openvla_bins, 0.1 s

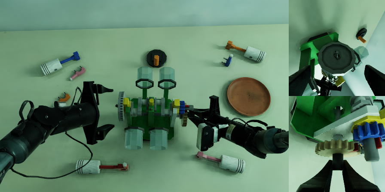R 155 59 852, -64 -29 71, 0 -93 -37, 18. L -102 36 756, 54 -12 83, -3 -99 -12, 96. Camera 855, -1 -44 -90

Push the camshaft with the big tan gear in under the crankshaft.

126 128 128 128 128 128 0 128 128 128 128 128 128 246
